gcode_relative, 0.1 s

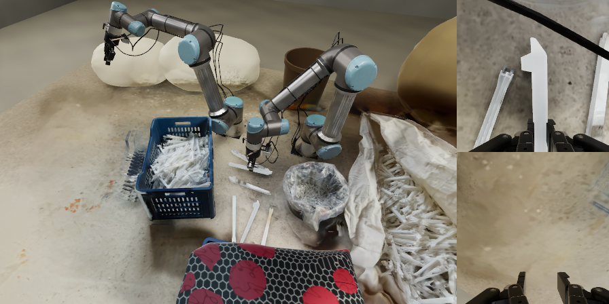R 122 -984 392, 31 -38 -87, 65 76 -10, 42. L 314 -20 51, 0 1 -100, 100 6 0, 17. Camera 1148 168 1066, -64 -25 -72, -36 93 0

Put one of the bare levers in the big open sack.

T1 G91 G1 X0.0 Y0.0 Z0.0 A0.0 B0.0 C0.0 S41.7
T2 G91 G1 X0.1 Y0.1 Z-0.3 A0.0 B0.0 C0.0 S0.2
